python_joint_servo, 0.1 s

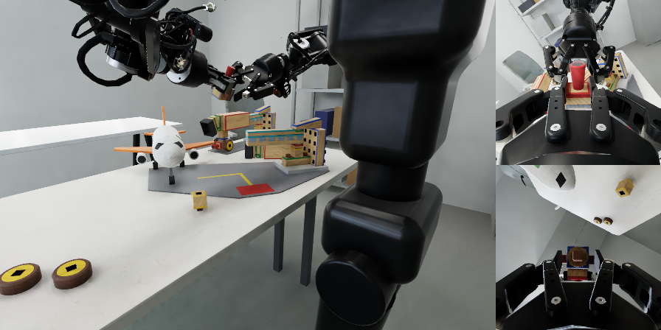R joints 66 -28 13 92 40 0 -21, 367 64 268, 18 90 -40, -88 -3 -46, 50. L joints -65 51 1 -83 120 39 -36, 354 87 295, 13 -97 -18, -88 -3 -47, 32. Camera -131 587 296, 62 -73 -29, -77 -64 0
right.servo_j([1.154, -0.494, 0.231, 1.606, 0.694, 0.000, -0.358])
right.gripper.move(0.050)
left.servo_j([-1.133, 0.882, 0.017, -1.447, 2.086, 0.688, -0.627])
left.gripper.move(0.032)

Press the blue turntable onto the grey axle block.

right.servo_j([1.153, -0.494, 0.231, 1.606, 0.694, 0.000, -0.356])
right.gripper.move(0.052)
left.gripper.move(0.000)
